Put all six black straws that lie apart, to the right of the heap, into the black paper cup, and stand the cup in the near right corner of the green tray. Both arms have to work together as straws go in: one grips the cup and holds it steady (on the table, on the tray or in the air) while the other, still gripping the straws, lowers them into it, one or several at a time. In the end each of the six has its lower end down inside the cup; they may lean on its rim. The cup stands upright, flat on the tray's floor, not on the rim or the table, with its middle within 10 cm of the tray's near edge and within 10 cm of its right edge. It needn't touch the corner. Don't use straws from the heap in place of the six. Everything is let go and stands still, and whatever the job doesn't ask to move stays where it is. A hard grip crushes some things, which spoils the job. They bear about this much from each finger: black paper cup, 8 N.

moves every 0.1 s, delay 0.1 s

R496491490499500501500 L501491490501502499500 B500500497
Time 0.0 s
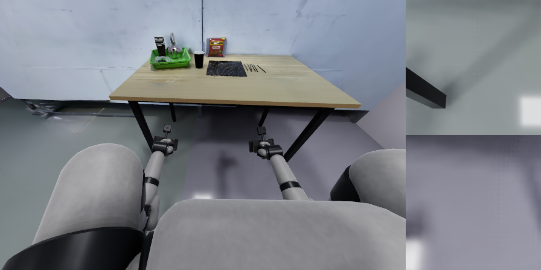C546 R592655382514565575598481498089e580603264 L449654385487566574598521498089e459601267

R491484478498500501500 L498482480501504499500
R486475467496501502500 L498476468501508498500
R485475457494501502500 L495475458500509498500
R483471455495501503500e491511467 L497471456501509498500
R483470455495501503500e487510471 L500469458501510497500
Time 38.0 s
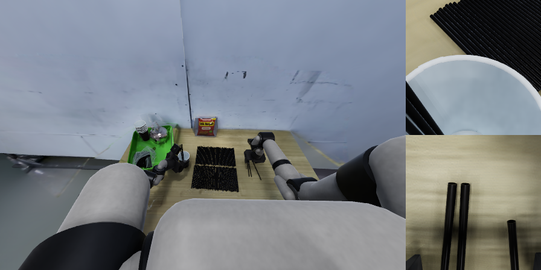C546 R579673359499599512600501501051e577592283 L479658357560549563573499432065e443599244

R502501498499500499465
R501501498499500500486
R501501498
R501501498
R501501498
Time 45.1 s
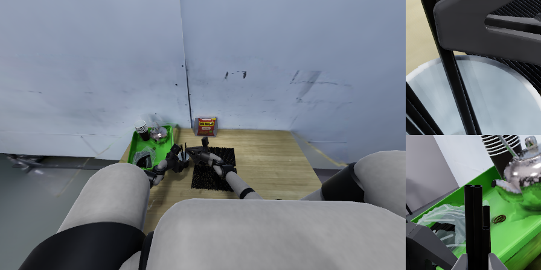C546 R480644362408495539534540585013e557603270 L479658357560549563573499432065e443599244

R496497499502499499507
R496497499
R496497499
R497497499
R498497499
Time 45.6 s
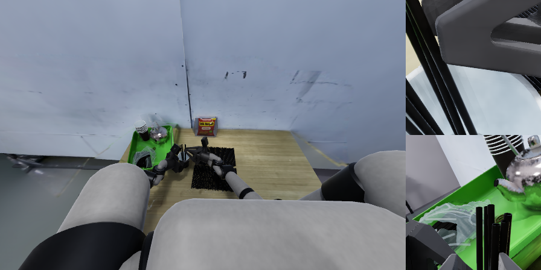C546 R480644362408495538533540586021e557603270 L479658357560549563573499432065e443599244

hold
hold
hold
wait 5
R510498496
R520497493
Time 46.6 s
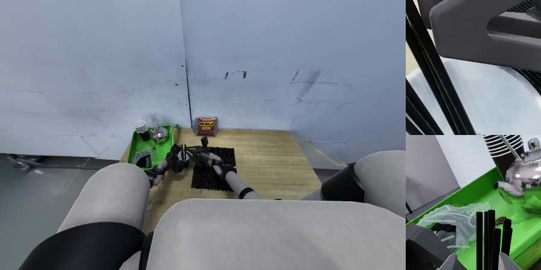C546 R480642362408495538533538586021e557603270 L479658357559549563573499432065e443599244

R530497488
R533497484
R525497486
R524492488 L499488501500497500500
R527486488 L498477501500495500500
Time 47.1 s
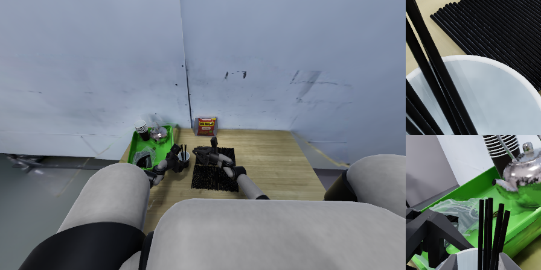C546 R493639357407496538534537587021e568606261 L479657357559550564574499432065e442599243

R524487490 L499477501501496500500
R519492491 L495477499499494500500
R519493492 L495471498498491500500
R517493495 L498471500501493500500
R509497498 L487479503501493500500
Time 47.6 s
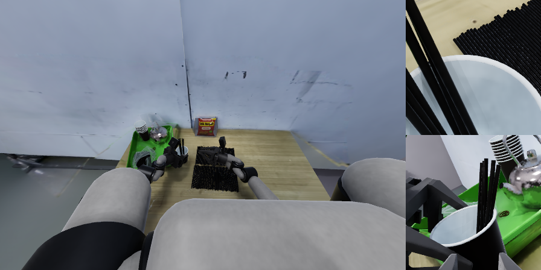C546 R502633353407495537533537587021e576606254 L478644358552549570581499441065e441599239

R503499498 L473485504499490500500
L476489503499491500500
L478493505500493499500
L471499507500492499500
L468501507500491500500
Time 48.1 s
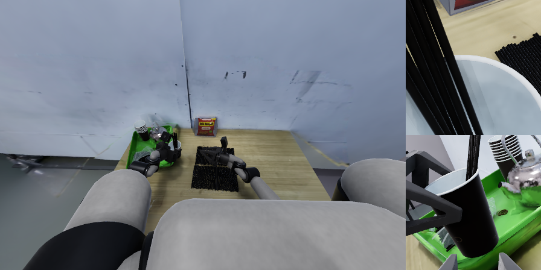C546 R503633352407495537533537587021e578606253 L467638361542549576588500452065e441599238

L471501506500492500500
L474499506500493499500
L474499507500493500500
L481497507500495500500
L489498504500497499500
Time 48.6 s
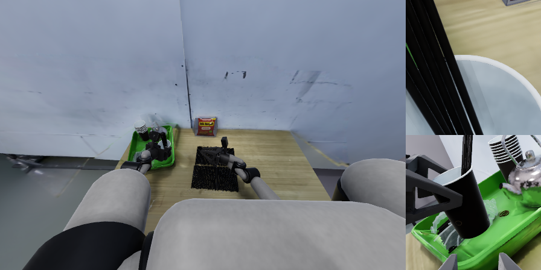C546 R503633352407495537533538586021e578606253 L453639364532550581593500464065e442599238

L489498503500497500500
L490499503500497500500
L489498504500497500500
L490497503
L491498503500497499500
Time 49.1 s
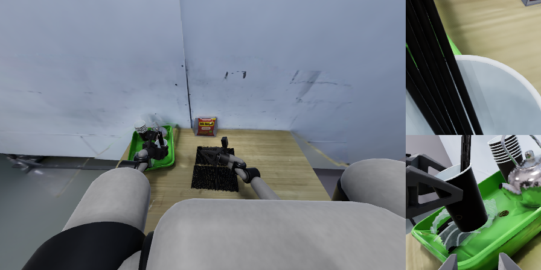C546 R503633352407495537533539586021e578606253 L449639365528550582595500468065e442599239

L491499503
L492499503500498500500
L493497502
L496497502
L497498501
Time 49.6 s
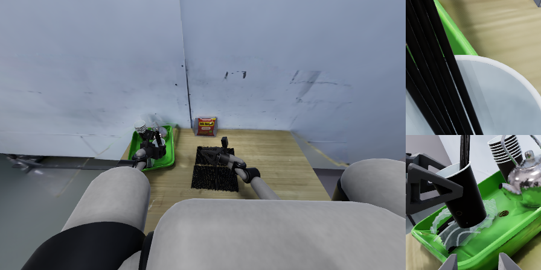C546 R503633352407495537533539586021e578606253 L446639366526550582595499470065e442599240

L498498501
L499498501
L499497501
L499497501
L499497501
L500498501
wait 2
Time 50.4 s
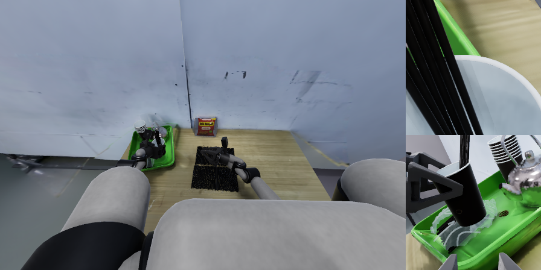C546 R503633352407495537533539586021e578606253 L445639366526550583595500470065e442599241

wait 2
L500509500
L500518500
L501527499
L503530499
L501527500
L502523501
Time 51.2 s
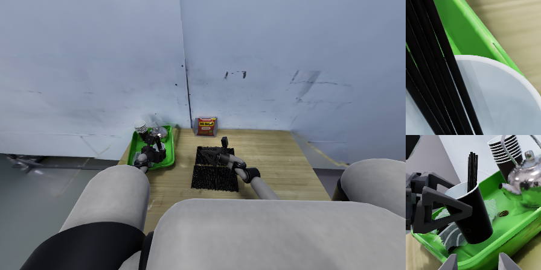C546 R503633352407495537533539586021e578606253 L444651366525550583596499472065e444601242

L502515502
L503510501
L503505501
L503504501
L503502500501500500520
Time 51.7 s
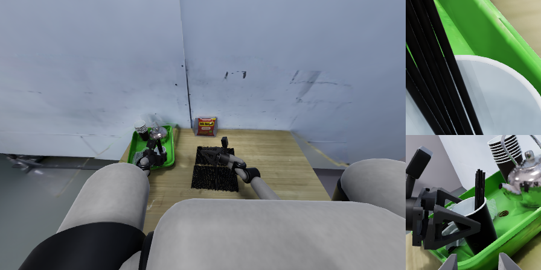C546 R503633352407495537533539586021e578606253 L443657366524550583596499472065e446601244

L503501500501500500520
L503501499500501500511
L503501499
L502501498
L502501499
L498494487
L494486474
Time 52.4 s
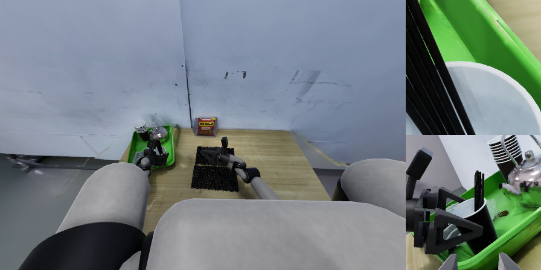C546 R503633352407495537533539586021e578606253 L444655366525549584596500471084e445601241

L490473465
L491465462
L498463473
L501468483
L503484492
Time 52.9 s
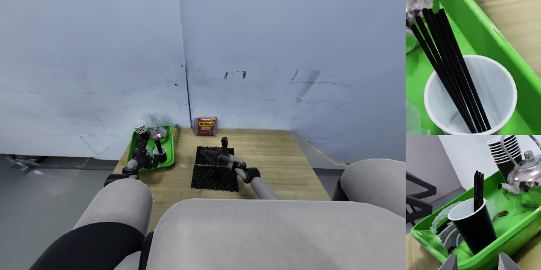C546 R503633352407495537533539586021e578606253 L439640354524549584596500472084e442598228

L502495497
L500501498
L500501498
L500501498
L501501498
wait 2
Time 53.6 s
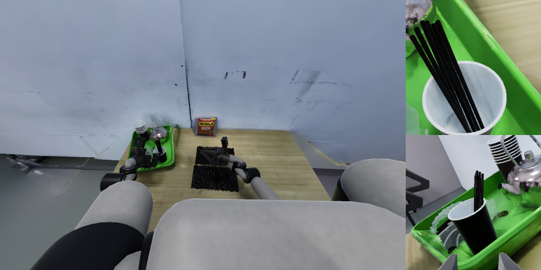C546 R503633352407495537533539586021e578606253 L440637352525549584596500472084e442598227

hold
hold
hold
hold
hold
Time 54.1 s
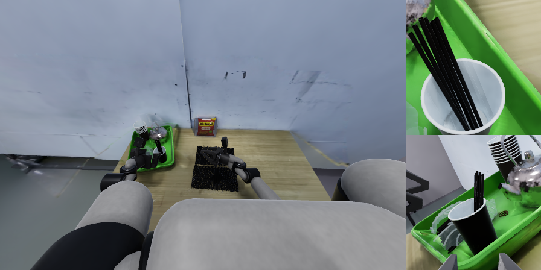C546 R503633352407495537533539586021e578606253 L440637352525549583596500471084e442598226

hold
hold
hold
hold
hold
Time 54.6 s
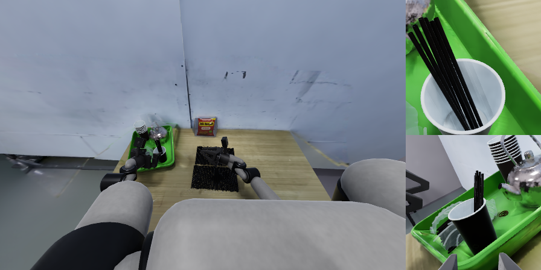C546 R503633352407495537533539586021e578606253 L440637352525549583596500471084e442598226

hold
hold
hold
hold
hold
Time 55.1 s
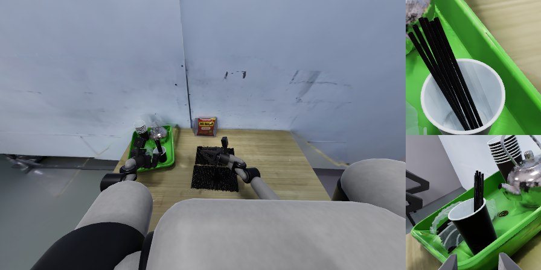C546 R503633352407495537533539586021e578606253 L440637352525549583596500471084e442598226

done
